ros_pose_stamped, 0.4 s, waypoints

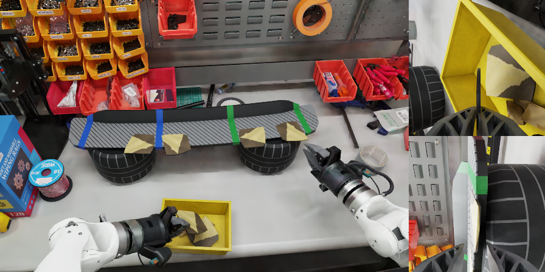R 497 -131 160, 95 27 -14, -13 -4 -99, 19. L 368 217 85, 33 -74 -59, -23 54 -81, 0. Camera -2 226 849, 65 -10 -76, -15 -99 0
right_pose: {position: {x: 0.4969, y: -0.1308, z: 0.1601}, orientation: {x: -0.602, y: 0.454, z: -0.395, w: 0.525}}
right_gripper: {position: 0.0190}
left_pose: {position: {x: 0.3681, y: 0.2169, z: 0.0853}, orientation: {x: -0.183, y: 0.872, z: -0.444, w: 0.095}}
left_gripper: {position: 0.0001}

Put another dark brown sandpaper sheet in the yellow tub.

right_pose: {position: {x: 0.5088, y: -0.1272, z: 0.1563}, orientation: {x: -0.584, y: 0.440, z: -0.411, w: 0.544}}
right_gripper: {position: 0.0177}
left_pose: {position: {x: 0.3680, y: 0.2169, z: 0.0853}, orientation: {x: -0.186, y: 0.871, z: -0.443, w: 0.097}}
left_gripper: {position: 0.0260}
